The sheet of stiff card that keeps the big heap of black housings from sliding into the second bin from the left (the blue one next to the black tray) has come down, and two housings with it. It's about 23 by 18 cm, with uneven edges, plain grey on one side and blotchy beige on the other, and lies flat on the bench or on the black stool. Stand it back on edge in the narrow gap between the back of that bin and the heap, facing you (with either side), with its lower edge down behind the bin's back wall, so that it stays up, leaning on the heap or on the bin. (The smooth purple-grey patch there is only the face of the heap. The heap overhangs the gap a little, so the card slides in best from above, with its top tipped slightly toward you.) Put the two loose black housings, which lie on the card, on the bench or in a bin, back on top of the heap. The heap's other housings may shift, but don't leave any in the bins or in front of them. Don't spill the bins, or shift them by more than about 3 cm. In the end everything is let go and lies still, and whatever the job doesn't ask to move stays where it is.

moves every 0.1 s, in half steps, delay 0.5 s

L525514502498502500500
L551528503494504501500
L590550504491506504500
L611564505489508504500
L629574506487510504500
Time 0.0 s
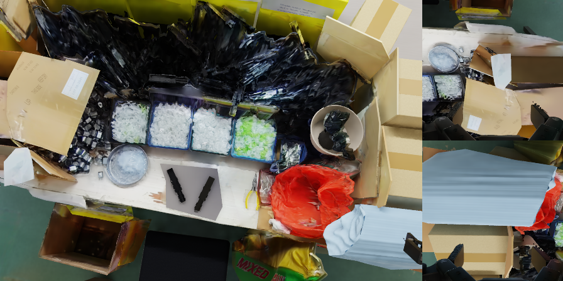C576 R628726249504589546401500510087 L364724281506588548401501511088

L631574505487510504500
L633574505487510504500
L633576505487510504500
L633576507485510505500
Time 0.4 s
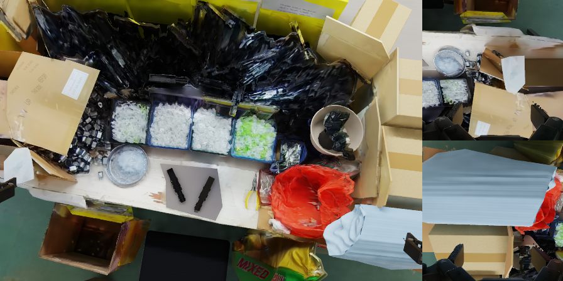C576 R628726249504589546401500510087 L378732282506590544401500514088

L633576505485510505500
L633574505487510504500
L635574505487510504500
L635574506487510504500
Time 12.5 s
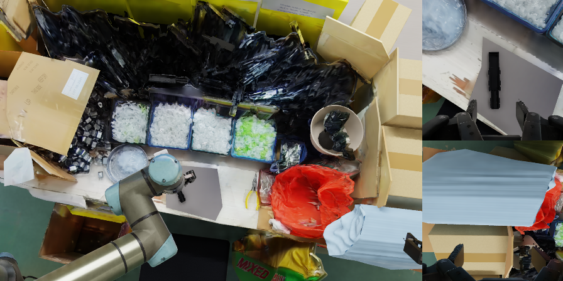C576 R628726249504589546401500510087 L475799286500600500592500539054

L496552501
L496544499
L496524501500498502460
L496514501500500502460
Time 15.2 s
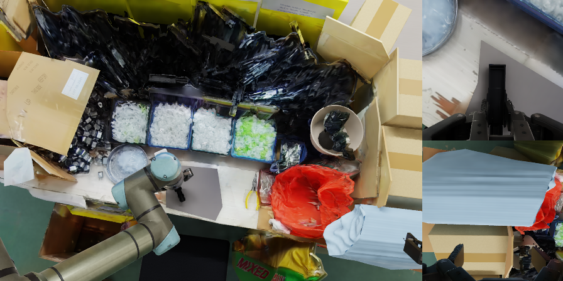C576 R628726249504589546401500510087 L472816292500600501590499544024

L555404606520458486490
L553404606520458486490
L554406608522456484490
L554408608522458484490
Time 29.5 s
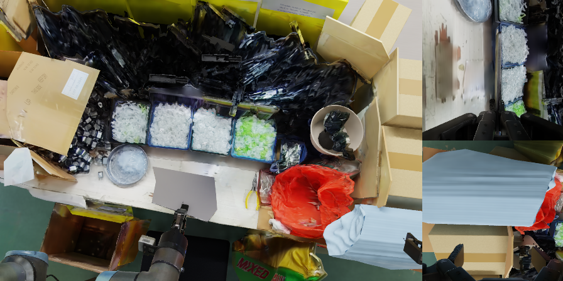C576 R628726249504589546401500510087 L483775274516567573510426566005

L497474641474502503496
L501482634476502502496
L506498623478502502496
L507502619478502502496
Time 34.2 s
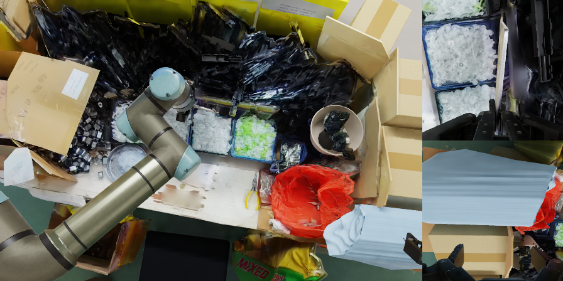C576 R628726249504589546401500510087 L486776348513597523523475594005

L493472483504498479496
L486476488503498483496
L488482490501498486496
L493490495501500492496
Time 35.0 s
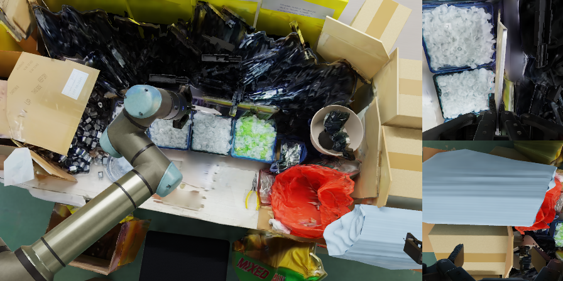C576 R628726249504589546401500510087 L487769343533590529517464592005

L498504502501496496496
L497508505500494490496
L489514508501494486496
L483518509501496482496
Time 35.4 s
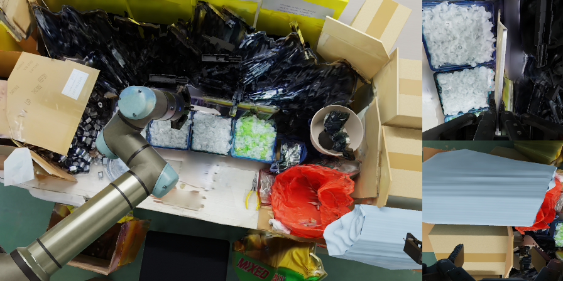C576 R628726249504589546401500510087 L487769342535589529517464592005

L481518509500496486496
L487514506498498488496
L492506503
L496506501
L500504500
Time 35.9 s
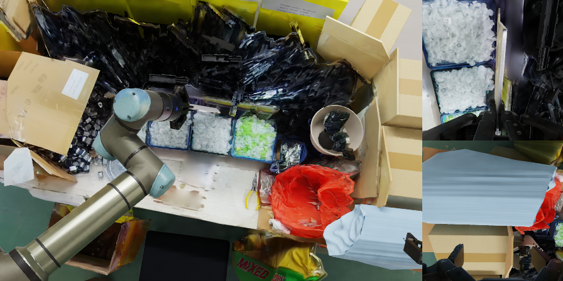C576 R628726249504589546401500510087 L486771344541586531511462592005

L500504500
L500504500
L500504500
hold
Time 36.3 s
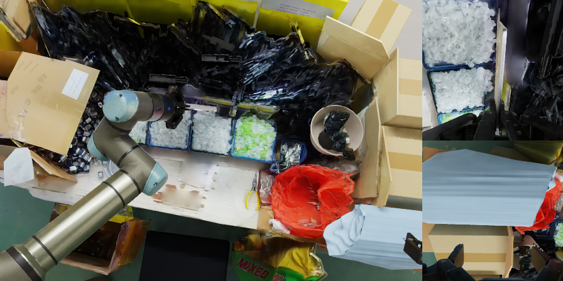C576 R628726249504589546401500510087 L484772344545584531508462592005

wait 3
L502498498498498500496
L501498496496498501496
L508498501492496503496
L515502503491496506496
L518504507493496507496
L515508505495496509496
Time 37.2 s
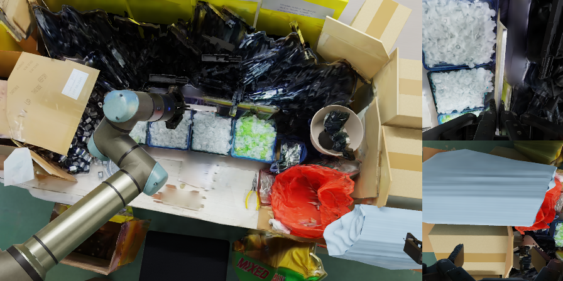C576 R628726249504589546401500510087 L484773344545584530508463592005

L511504502
L506500501
L504498497
hold
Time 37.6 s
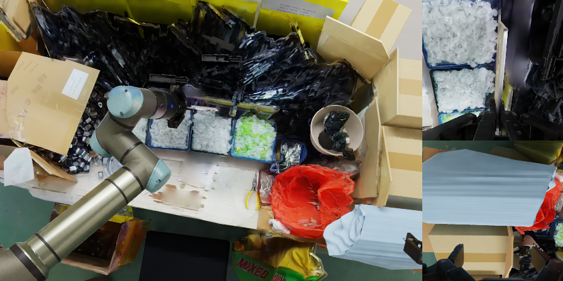C576 R628726249504589546401500510087 L485773345541587527506468594005

hold
hold
hold
L505504503499500504496
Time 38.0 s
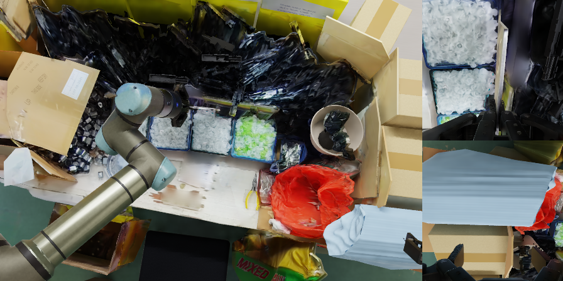C576 R628726249504589546401500510087 L487774345538588527506469595005

L510510508497500507496
L506514511490504510496
L498516511483508507496
L491512508477510506496
L489512506476510504496
L492506503484506503496
L494504503494502501496
hold
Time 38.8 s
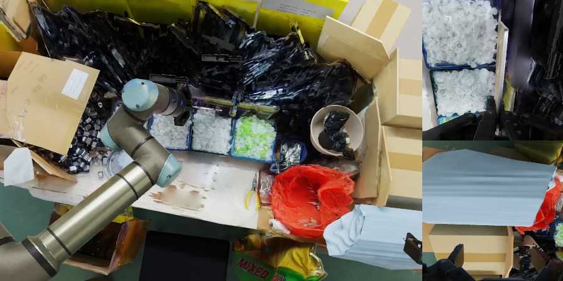C576 R628726249504589546401500510087 L488775346535591521510474596005

hold
hold
hold
L501510504500502502496
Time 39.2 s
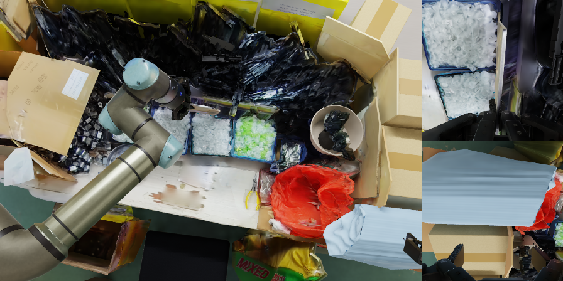C576 R628726249504589546401500510087 L487777347534594510514485598005

L501518506503504504496
L495526507505506505496
L491526504505504505496
L482526503503502506496
L479520506503502504496
L483512505
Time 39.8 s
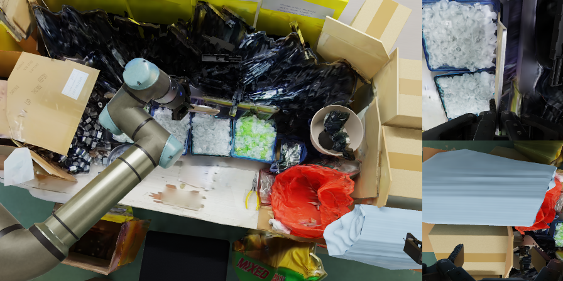C576 R628726249504589546401500510087 L486778348533594510515484598005

L487506504
L494498503
L496496503
L500494500
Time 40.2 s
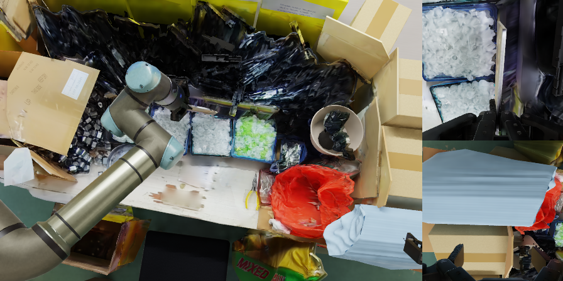C576 R628726249504589546401500510087 L484783348530595512518482597005

L500494500
L500496500
hold
hold
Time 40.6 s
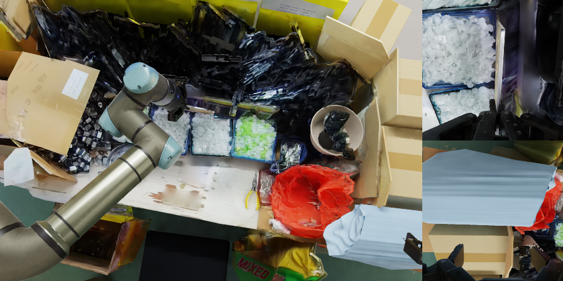C576 R628726249504589546401500510087 L482784349530595512518482597005

hold
L500498500500500502515
L498500500500500502515
L500500500500500502515
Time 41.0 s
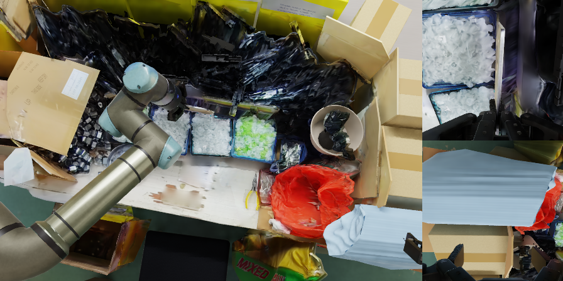C576 R628726249504589546401500510087 L482783349530595512518482597005

hold
L495476497
L487454494
L477436484504500499510
L471436477506500499510
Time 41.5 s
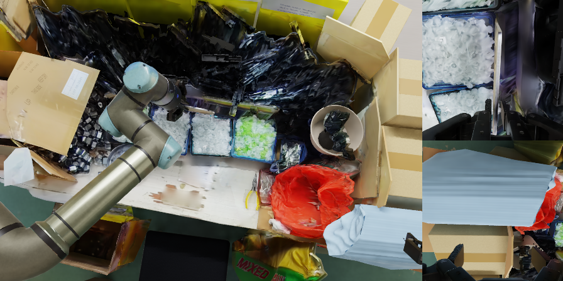C576 R628726249504589546401500510087 L482783349529595512518482597020

L463438450516500497540
L459442430522500498535
L458450424524500498540
L464456437520500498540
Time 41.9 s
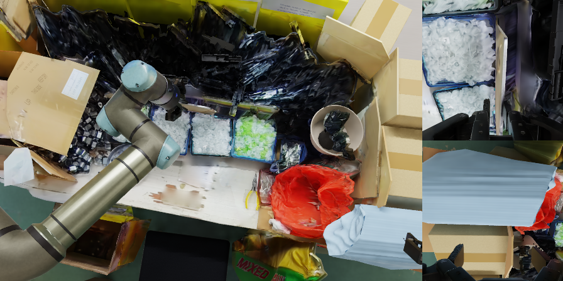C576 R628726249504589546401500510087 L480775347529595513518481596025

L480476465512500498533
L491490485506498499520
L500500500500498500508
hold
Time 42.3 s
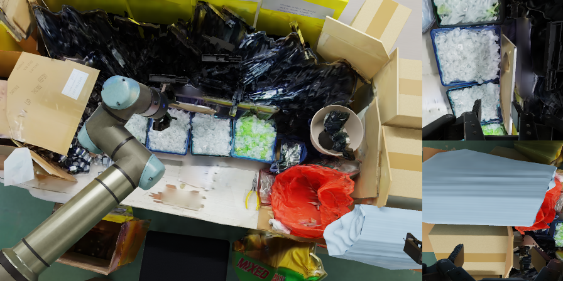C576 R628726249504589546401500510087 L473766337531592524518470594055

hold
hold
hold
hold
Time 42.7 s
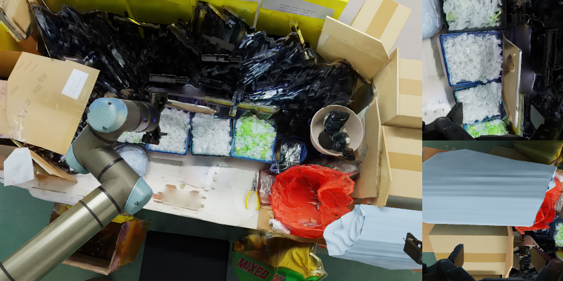C576 R628726249504589546401500510087 L471763332531591529517465592088

hold
hold
hold
hold
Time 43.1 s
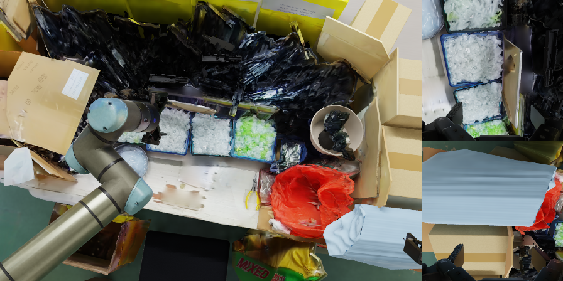C576 R628726249504589546401500510087 L471763332531591529517465592088

hold
hold
hold
hold
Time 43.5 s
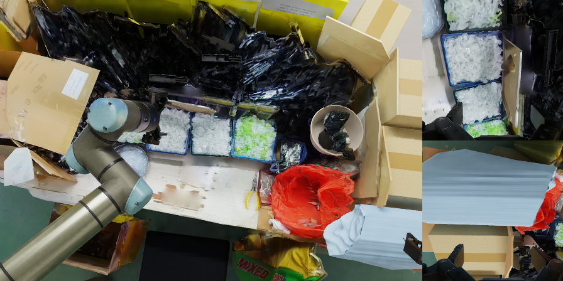C576 R628726249504589546401500510087 L471763332531591529517465592088

hold
hold
hold
hold
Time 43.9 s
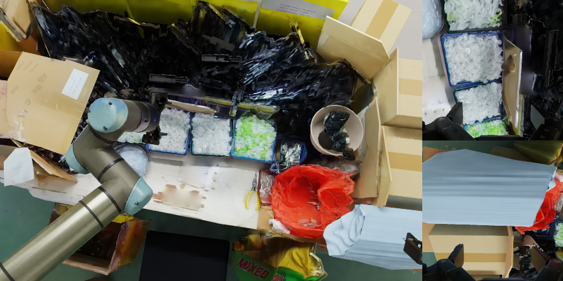C576 R628726249504589546401500510087 L471763332531591528517465592088

done
